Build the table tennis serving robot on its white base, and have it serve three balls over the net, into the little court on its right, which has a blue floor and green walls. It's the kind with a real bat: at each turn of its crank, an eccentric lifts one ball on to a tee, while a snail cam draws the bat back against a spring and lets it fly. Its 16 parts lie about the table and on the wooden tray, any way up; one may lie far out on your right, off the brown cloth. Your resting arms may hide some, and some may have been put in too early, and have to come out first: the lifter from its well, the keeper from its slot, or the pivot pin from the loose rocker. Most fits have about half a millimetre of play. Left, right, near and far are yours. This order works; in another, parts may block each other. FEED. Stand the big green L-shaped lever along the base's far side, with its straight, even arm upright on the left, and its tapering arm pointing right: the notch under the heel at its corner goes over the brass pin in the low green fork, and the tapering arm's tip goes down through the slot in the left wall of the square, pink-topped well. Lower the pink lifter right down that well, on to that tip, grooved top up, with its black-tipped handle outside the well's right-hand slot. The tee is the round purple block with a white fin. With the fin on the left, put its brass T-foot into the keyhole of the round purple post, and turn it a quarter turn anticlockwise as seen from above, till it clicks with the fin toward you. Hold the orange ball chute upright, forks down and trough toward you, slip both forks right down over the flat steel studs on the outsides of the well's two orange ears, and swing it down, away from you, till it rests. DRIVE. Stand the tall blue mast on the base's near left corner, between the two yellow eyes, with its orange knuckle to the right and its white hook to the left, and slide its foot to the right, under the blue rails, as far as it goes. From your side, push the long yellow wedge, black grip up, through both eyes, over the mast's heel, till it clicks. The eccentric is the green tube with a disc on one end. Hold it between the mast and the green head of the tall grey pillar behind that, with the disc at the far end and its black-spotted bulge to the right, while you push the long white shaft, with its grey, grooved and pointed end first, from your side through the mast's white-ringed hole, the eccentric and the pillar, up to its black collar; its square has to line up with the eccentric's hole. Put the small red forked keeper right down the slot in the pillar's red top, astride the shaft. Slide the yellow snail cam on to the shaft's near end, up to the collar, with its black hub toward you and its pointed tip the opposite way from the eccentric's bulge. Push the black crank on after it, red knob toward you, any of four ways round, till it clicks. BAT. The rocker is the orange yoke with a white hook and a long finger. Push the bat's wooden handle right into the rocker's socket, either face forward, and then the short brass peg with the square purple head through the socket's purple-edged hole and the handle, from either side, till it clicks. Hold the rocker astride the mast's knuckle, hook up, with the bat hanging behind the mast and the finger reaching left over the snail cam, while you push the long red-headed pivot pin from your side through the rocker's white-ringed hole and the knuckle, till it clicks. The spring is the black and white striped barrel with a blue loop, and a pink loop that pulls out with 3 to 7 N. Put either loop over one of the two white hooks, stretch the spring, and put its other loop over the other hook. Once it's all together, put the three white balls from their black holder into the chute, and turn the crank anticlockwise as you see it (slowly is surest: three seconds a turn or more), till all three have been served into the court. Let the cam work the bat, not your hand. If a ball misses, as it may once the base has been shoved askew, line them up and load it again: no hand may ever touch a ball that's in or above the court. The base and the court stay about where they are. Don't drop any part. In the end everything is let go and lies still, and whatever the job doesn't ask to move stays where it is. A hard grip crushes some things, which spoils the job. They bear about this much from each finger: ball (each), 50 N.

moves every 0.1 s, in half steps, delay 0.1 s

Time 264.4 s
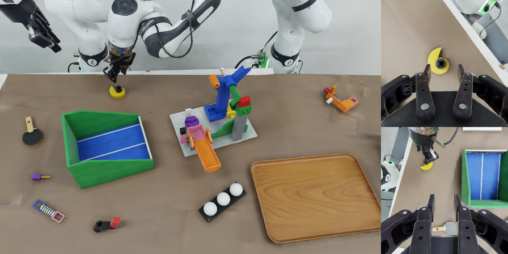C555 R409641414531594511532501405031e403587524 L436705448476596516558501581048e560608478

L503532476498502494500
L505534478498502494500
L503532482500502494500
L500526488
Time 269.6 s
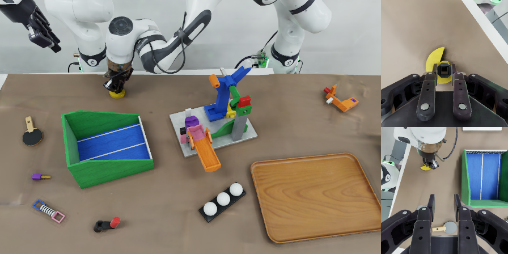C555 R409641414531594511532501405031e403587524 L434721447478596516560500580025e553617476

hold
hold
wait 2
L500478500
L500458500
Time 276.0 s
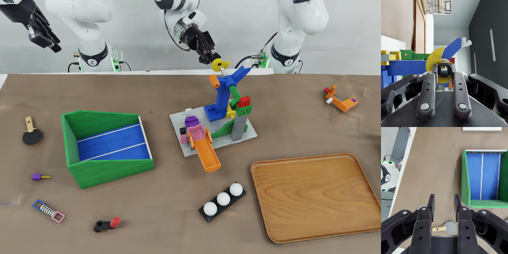C555 R409641414531594511532501405031e403587524 L529680445556501417501400500025e570595500

L503504484
L505504484
L503504484
L502504486
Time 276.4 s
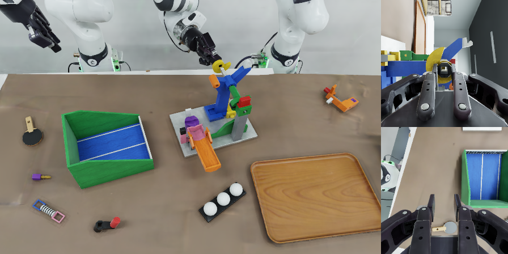C555 R409641414531594511532501405031e403587524 L530680443557501418501400500025e570595500

L500504488
L502502488
L502502488
L502502488
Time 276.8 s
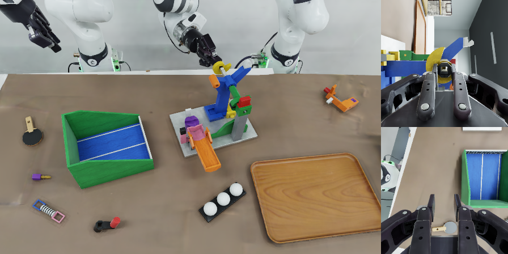C555 R409641414531594511532501405031e403587524 L530680442558501418502400500025e570595499

L505502484
L507502480
L507502482
L509502480
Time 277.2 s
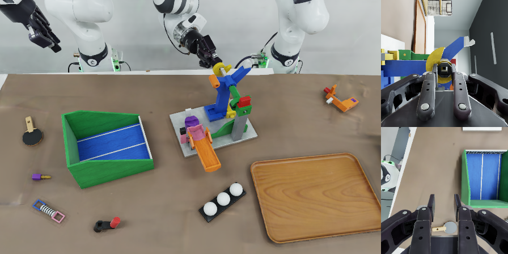C555 R409641414531594511532501405031e403587524 L530680440558501419502400500025e571595499

L509502478
L509500480
L509500480
L509500478
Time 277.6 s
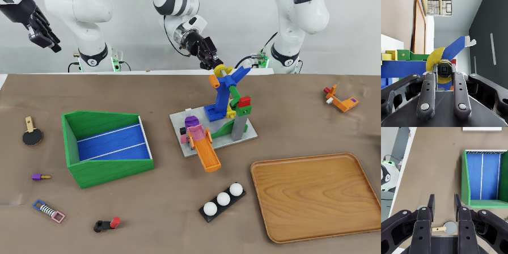C555 R409641414531594511532501405031e403587524 L531680438559501419502400500025e571595498

L509500480
L509500478
L511500476
L511500476
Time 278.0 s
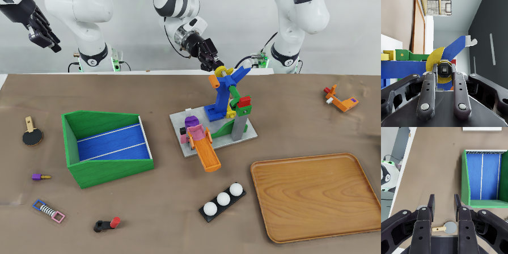C555 R409641414531594511532501405031e403587524 L531680436559500419502400501025e571595498

L511500474
L513500470
L513500470
L513500466
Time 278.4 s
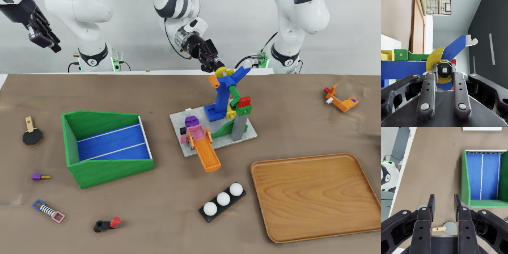C555 R409641414531594511532501405031e403587524 L532680435559500419501400501025e571595497

L515500462
L515500462
L515500462
L513500468504504500490
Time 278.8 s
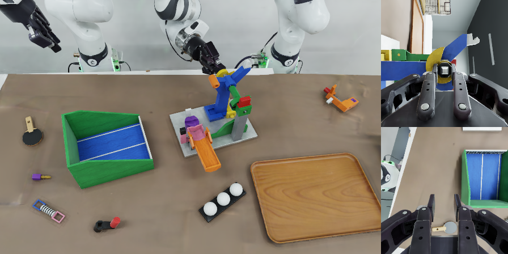C555 R409641414531594511532501405031e403587524 L533680432559499419501400502025e571595497

L500500500500500500490
L500500500
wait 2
L502500496
L502500490
L504500486
L507500482
L507500476
L509500474
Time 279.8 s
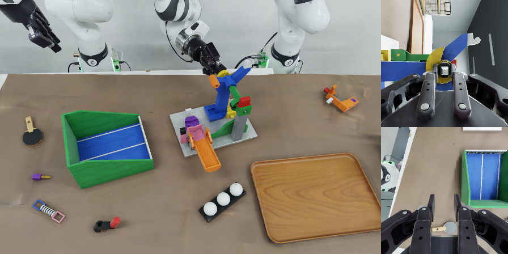C555 R409641414531594511532501405031e403587524 L533680432559499419501400502025e571595496

L509500470
L511500466
L511500464
L513500460
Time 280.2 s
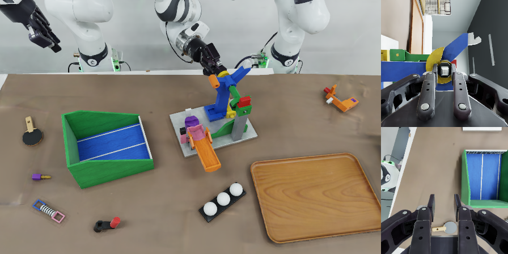C555 R409641414531594511532501405031e403587524 L533680431559499420501400502025e571595496

L513500458
L513500456
L515500454
L518500449
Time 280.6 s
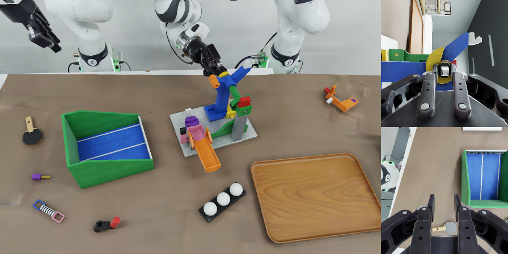C555 R409641414531594511532501405031e403587524 L534680430560499420501400502025e571595496

L500500500500500500490
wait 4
L500500498500500500514
L500500498500500500513
L500500498500500500513
L500500498500500500506
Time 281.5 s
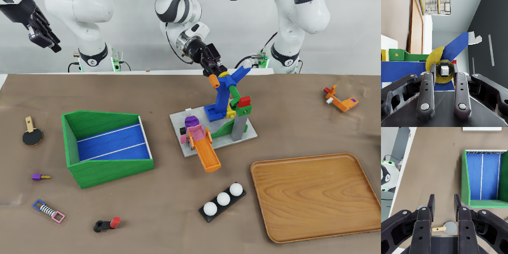C555 R409641414531594511532501405031e403587524 L534680430560499420501400502038e571595496

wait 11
R507510482 L487500518
R513520464500502502500 L475500533
R522536435 L458500555
R529552407498504504500 L450500572
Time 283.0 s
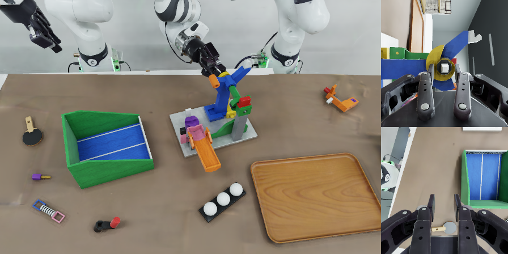C555 R411642413531595511533500406031e403586522 L531680431558500418502400502038e570595497

R540566375500506506506 L464492567496490510500
R547574353502508506506 L482486553491484520500
R555574336502510508508 L503474538483476539500
R560572324502510508500 L517466529476470551500
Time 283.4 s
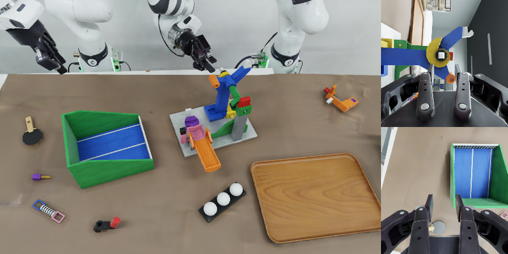C555 R416652396528596508531499405036e403585510 L524678438559500419510401507038e568597498

R562572318502510508505 L527458525468466563500
R560572316502510510500 L537450523464462571500
R556574316500510514505 L547446520460460575500
R552576316499508518500 L553444518457458577500
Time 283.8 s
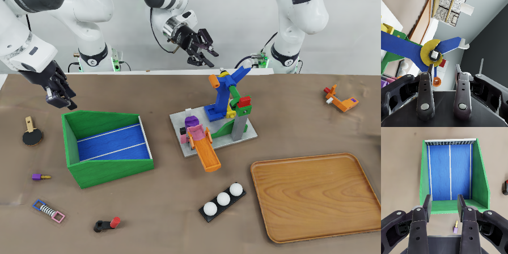C555 R425662373527596507527499404041e402586488 L526672439569506428538412529038e569596498

R552578316499508518505 L560446516453456577500
R554580316499508518500 L562448516452454574500
R554588316497510520500 L564454516450454572500
R554594316497510520500 L563456518450452570500
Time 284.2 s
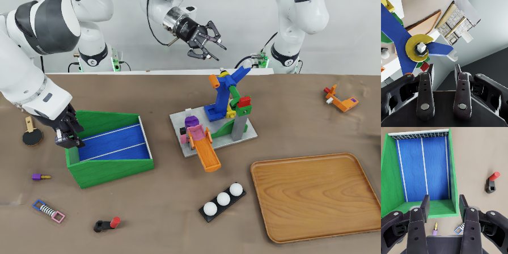C555 R433672350521598506524500403046e402593465 L532665439577517439558443558038e576592499

R556604322495510520500 L565460518448452566500
R556610326495510520500 L566462516448450566500
R551618344495510520500 L568464516446448564500
R547624361495510520500 L566466514446448564500
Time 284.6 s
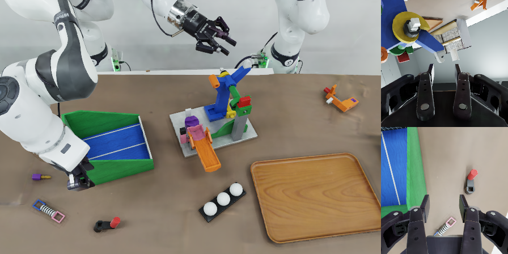C555 R440686328516599504520500402046e405608444 L540658438582527450555483582038e583589500

R535624397495508518500 L566470514444446562500
R526618425495508518500 L564472514444446560500
R518602453495506516500 L564476514442444558500
R513584466496504514500 L564478514442444556500
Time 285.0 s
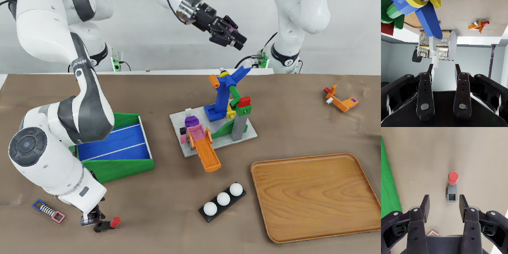C555 R444703317513599504517502401046e409623432 L548653436584538462531524592038e591587502

R511554476494502512500 L564480514442442554500
R507532480494502512500 L566482516442442554500
R507518482494502512500 L568484516442440552500
R507514484494502512500 L568484516442440550500
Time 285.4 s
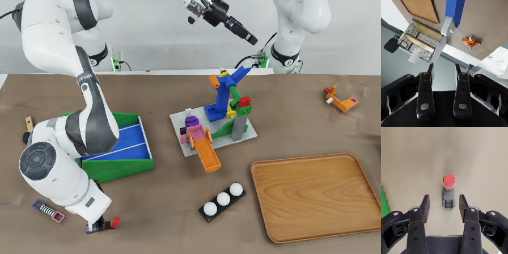C555 R445708316513599504517502401046e410627430 L556648434583549471496556583038e599585505

R507516484494502512500 L567486518442438550500
R506516486496502512500 L567488518442436548500
R508516488496502510500 L565490518442434546500
R506514490498500508500 L565490518443434544500
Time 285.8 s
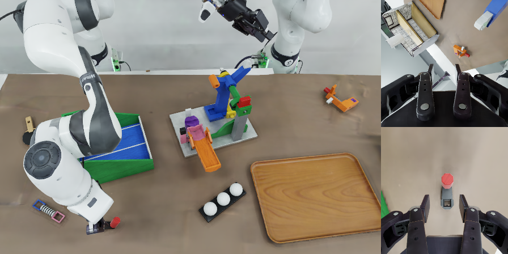C555 R445709316510599502516501401046e411627430 L563644433579558479463572559038e606584508

R502510492 L563492518443432544500
R496504494 L561494518443432544500
R494500496 L559494518445430542500
R496496500 L559496520445430542500e551514578
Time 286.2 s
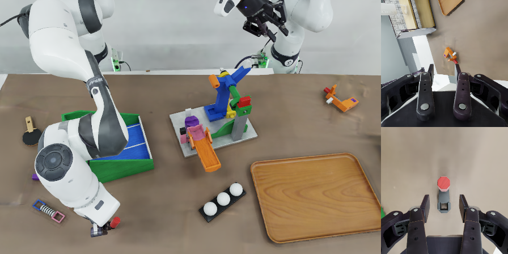C555 R446711314507600501516500401046e413629429 L573641430571568485433573513038e615585515

R498496504 L557496520447428540500e545516580
R500498506 L557498518447428540500
R500498508 L555498520447426538500
R500498508 L551498520447426538500
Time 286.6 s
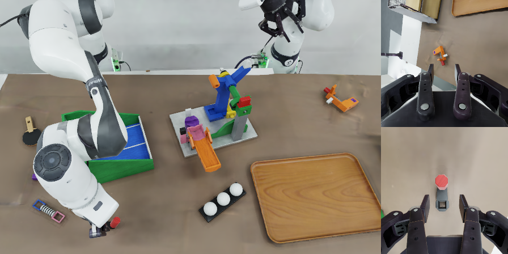C555 R446710313507600500516499401046e413630429 L583638428563577488424557468038e620586522

R500498508 L549500520449424538500
R500498506 L549502520449424538500
R500498504 L549504518451424538500
R500498504 L547506518451424538500
